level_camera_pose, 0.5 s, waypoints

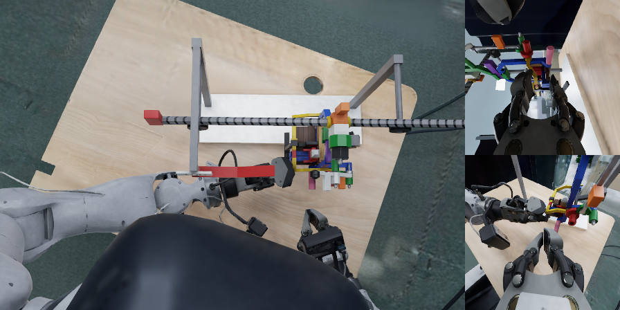R 151 921 29, -31 32 90, 95 -1 33, 0. L 116 961 118, 98 2 22, -2 100 0, 30. Camera 1092, 0 99 16, 100 0 0
R538730257469532590595499533000 L529740280598502522498600500030

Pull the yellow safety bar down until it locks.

R538730257469532590595500533000 L529740279598502521498600500030
